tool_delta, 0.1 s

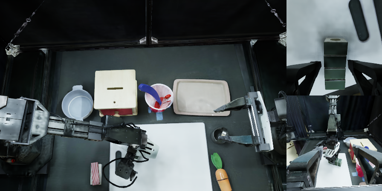R 189 611 145, -100 0 -5, -5 3 100, 63. L -34 885 128, -2 100 0, -93 -2 36, 49. Camera 918, -2 94 34, 100 2 0

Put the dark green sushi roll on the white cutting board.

R500500500500500500500 L501498494502499500508
